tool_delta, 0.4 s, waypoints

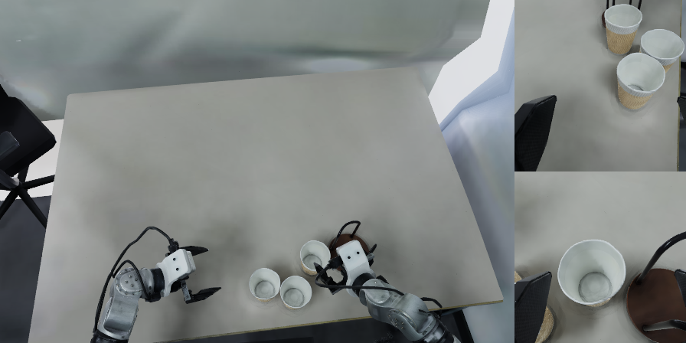R 151 897 259, -40 58 71, 87 0 49, 81. L -115 855 220, 82 49 30, 35 -1 -94, 81. Camera 1042, -2 88 47, 100 2 0

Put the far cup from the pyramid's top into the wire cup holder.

R505477503499504501501 L500500500500500500501
